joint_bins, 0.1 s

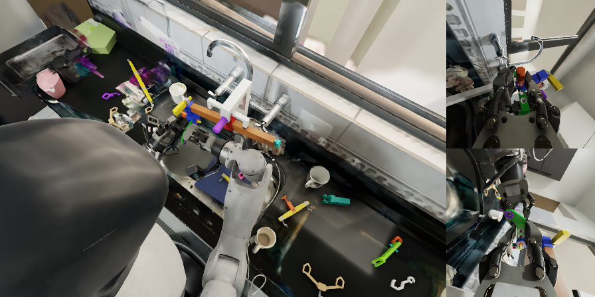R joints -51 -100 70 -85 165 -17 -79, 401 170 229, -8 98 -18, -26 15 95, 18. L joints 60 -28 -21 -114 -18 -44 64, 436 238 228, 89 -11 45, -44 13 89, 16. Camera 149 -174 931, 35 28 -89, 62 -78 0

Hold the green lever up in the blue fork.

128 128 128 128 128 128 128 0 128 126 128 127 129 130 129 0
